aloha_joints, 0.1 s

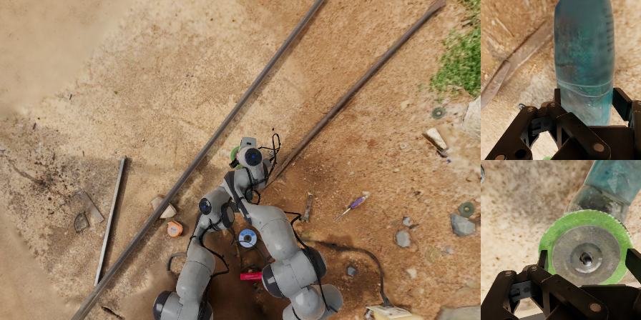R joints 7 34 -7 -100 15 140 -26, 693 -283 91, 11 9 -99, -25 96 6, 88. L joints -33 49 -10 -89 -39 157 11, 573 -244 41, 8 -55 -83, 31 81 -50, 63. Camera 609 -252 1548, 5 -2 -100, -39 -92 0
[-0.571, 0.848, -0.182, -1.547, -0.688, 2.738, 0.199, 0.72, 0.118, 0.585, -0.122, -1.753, 0.265, 2.439, -0.447, 0.99]

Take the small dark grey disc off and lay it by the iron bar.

[-0.570, 0.848, -0.182, -1.547, -0.689, 2.734, 0.198, 0.26, 0.121, 0.582, -0.125, -1.754, 0.263, 2.439, -0.436, 0.54]
